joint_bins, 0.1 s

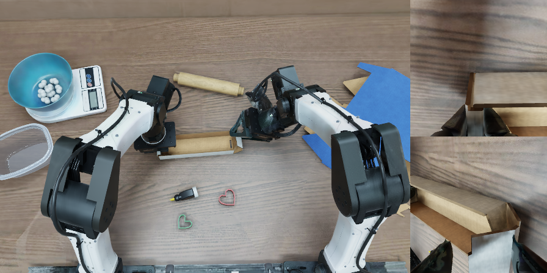R joints 13 115 72 -37 -41 11, 353 -65 55, -2 68 -73, 6 -73 -68, 42. L joints -17 114 73 -51 0 -20, 330 149 25, -2 1 -100, 6 -100 -1, 8. Camera 26 22 900, 36 0 -93, -2 -100 -1

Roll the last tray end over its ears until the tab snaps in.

128 128 128 128 128 128 120 128 128 128 128 126 128 1
